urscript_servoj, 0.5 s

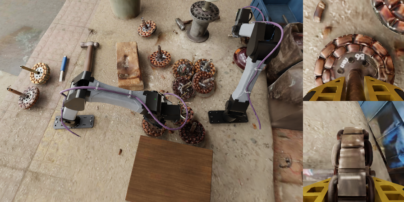R joints -11 121 81 -2 31 -13, 518 -586 84, 53 -62 -57, -37 -78 50, 34. L joints -97 120 100 -66 -9 -61, -28 -20 76, 15 -9 -99, -59 -81 -2, 17. Camera -283 12 844, 42 -2 -91, -4 -100 0
servoj([-0.1871, 2.1185, 1.4192, -0.0328, 0.5376, -0.2305]) # right
rq_move(161) # right
servoj([-1.6992, 2.1005, 1.7510, -1.1496, -0.1580, -1.0625]) # left
rq_move(209) # left

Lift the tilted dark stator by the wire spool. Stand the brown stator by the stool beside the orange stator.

servoj([-0.1930, 2.0928, 1.4411, 0.0397, 0.5590, -0.2388]) # right
rq_move(255) # right
servoj([-1.7034, 2.0470, 1.7809, -1.1679, -0.1679, -1.0654]) # left
rq_move(255) # left
